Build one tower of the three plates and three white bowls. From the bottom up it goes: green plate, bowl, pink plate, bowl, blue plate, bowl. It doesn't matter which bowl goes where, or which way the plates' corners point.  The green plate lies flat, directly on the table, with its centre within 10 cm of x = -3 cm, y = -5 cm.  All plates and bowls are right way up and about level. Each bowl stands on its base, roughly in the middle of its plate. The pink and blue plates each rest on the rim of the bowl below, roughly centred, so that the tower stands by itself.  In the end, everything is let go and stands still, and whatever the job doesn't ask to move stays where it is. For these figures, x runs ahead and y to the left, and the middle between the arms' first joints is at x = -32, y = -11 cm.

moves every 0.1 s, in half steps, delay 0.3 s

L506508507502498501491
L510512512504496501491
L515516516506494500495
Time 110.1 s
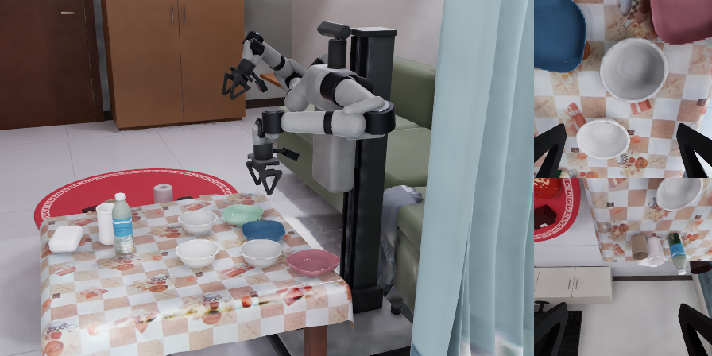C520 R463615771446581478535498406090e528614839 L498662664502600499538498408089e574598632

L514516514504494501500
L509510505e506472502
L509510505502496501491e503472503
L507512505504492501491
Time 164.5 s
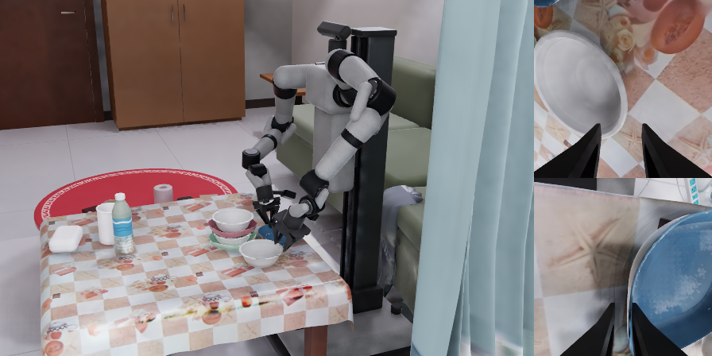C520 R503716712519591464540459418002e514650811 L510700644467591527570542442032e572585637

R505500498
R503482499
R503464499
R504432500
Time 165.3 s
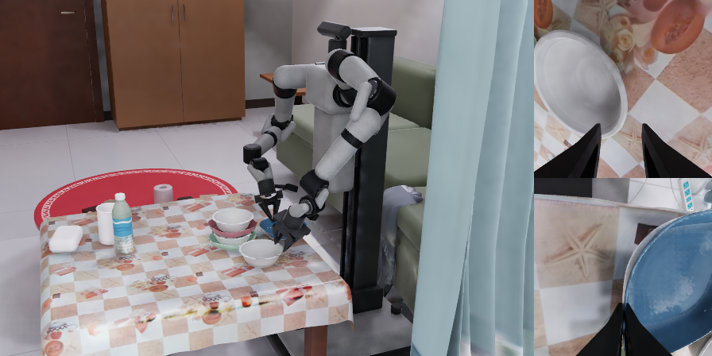C520 R505705712520591463540458418002e512647813 L510700644467591527570542442032e572585637

R462418492
R445436492
R440448488
R432468487
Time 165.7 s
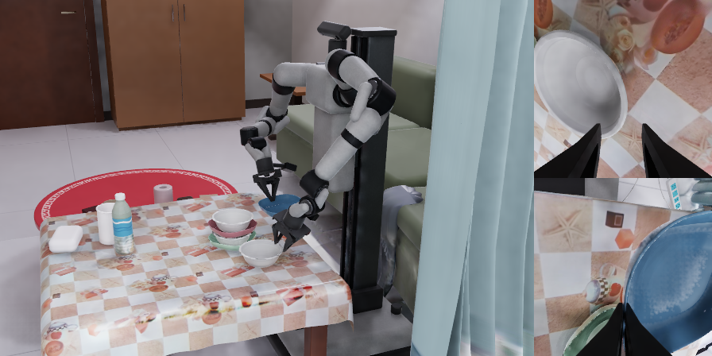C520 R502688711521591464540458419002e505641815 L510700644467591527570542442032e572585637

R429480484
R427490483
R428496482
R429502480
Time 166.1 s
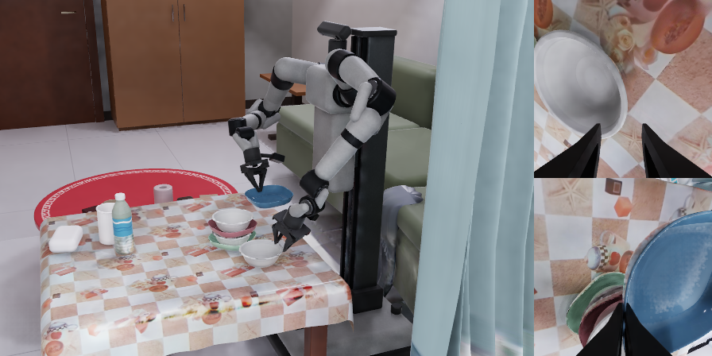C520 R490682709520591464540459418002e498637811 L510700644467591527570542442032e572585637

R435502480497500503499
R458496482
R465496485
R464500487
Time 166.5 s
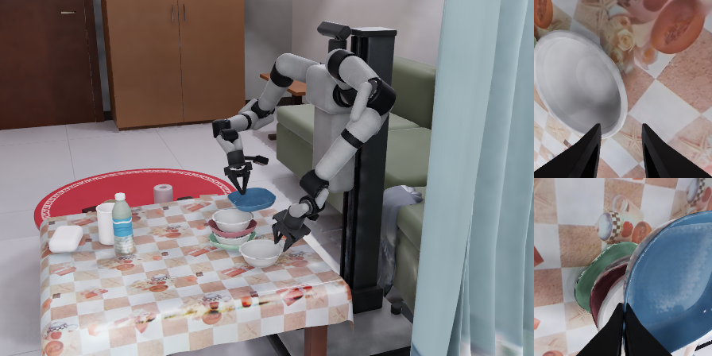C520 R477684707520592465540460418002e493636805 L510700644467591527570542442032e572585637

R463500490
R472496489e496508482
R476496491e498508482
R483496494
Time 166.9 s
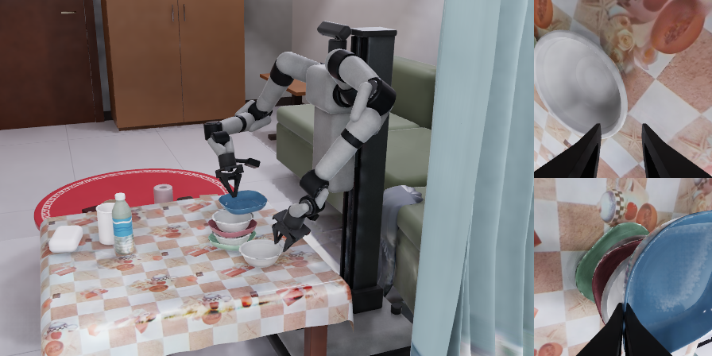C520 R471685705520591464540459418002e491637801 L510700644467591527570542442032e572585637

R489500496
R484498496
R482498497
R480494497
